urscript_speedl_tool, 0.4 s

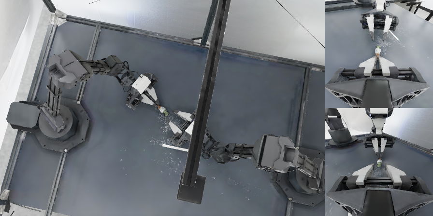R 30 1405 248, -74 19 65, 66 -1 75, 34. L -33 1423 301, 67 50 -54, -62 -2 -79, 5. Camera 1444, 0 98 20, 100 0 0

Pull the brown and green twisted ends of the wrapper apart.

speedl(in_tool([0.005, -0.002, 0.017, -0.08, 0.01, 0.02]), a=5) # right
rq_move(114) # right
speedl(in_tool([0.027, -0.001, -0.014, 0.00, 0.00, 0.00]), a=5) # left
rq_move(255) # left
